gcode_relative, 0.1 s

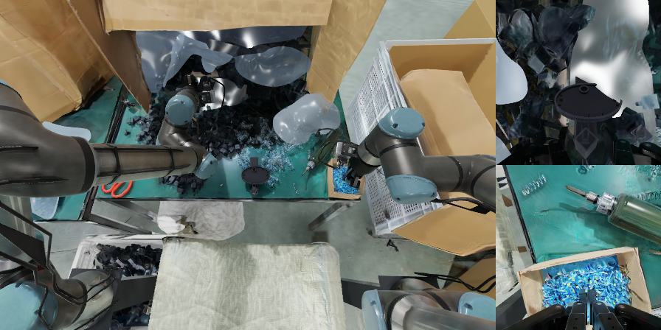R 376 -333 48, 0 0 -100, 96 -28 0, 5. L 739 218 82, 81 10 -58, -58 -3 -81, 47. Camera 102 -32 742, 42 5 -91, 2 -100 -4

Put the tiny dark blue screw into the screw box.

T1 G91 G1 X0.0 Y0.0 Z-0.9 A0.0 B0.0 C0.0 S0.1
T2 G91 G1 X0.8 Y0.1 Z-0.3 A0.0 B0.0 C0.0 S47.7
